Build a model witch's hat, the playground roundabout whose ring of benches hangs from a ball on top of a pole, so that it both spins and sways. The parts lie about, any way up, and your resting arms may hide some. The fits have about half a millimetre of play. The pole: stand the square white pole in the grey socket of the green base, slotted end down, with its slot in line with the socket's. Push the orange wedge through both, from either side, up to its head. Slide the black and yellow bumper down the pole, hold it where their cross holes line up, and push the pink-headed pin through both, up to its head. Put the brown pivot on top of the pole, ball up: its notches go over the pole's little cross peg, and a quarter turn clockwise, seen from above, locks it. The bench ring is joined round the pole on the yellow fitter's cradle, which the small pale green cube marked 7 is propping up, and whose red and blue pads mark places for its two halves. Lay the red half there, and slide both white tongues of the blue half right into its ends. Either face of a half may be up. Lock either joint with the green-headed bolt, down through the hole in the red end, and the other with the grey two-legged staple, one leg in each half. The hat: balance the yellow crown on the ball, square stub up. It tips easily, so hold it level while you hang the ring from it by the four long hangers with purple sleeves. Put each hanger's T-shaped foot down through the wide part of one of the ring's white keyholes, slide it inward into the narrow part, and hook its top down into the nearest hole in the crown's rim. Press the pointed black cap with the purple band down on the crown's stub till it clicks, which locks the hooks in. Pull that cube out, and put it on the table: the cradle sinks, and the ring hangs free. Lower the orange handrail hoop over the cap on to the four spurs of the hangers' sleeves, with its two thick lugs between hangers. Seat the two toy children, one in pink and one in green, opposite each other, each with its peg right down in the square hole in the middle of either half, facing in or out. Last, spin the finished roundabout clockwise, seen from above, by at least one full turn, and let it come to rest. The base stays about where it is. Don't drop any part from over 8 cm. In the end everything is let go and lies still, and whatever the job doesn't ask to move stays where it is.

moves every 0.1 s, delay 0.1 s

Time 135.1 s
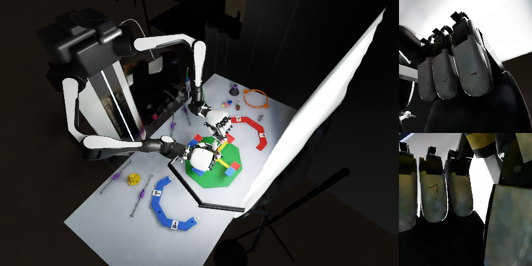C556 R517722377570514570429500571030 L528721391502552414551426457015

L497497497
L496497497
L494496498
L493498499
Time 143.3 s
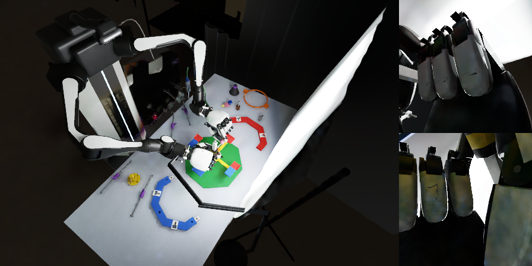C556 R517722377570514570429500571029 L528722390499553415552427454015

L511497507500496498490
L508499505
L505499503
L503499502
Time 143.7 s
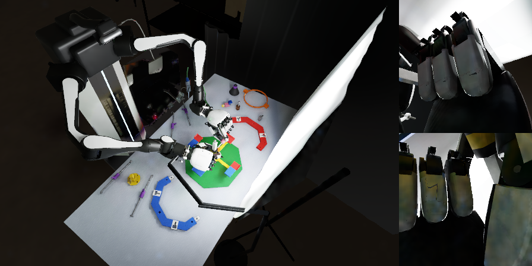C556 R517722377570514570429500571029 L530722391501552415552427456015

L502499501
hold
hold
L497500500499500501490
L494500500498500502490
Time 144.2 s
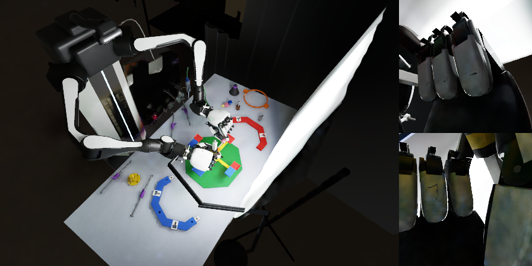C556 R517722377570514570429500571029 L530721392502552415552427456015

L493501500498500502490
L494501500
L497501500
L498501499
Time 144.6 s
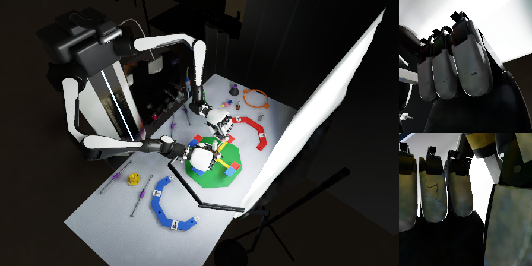C556 R517722377570514570429500571029 L529721392502551414553427458015

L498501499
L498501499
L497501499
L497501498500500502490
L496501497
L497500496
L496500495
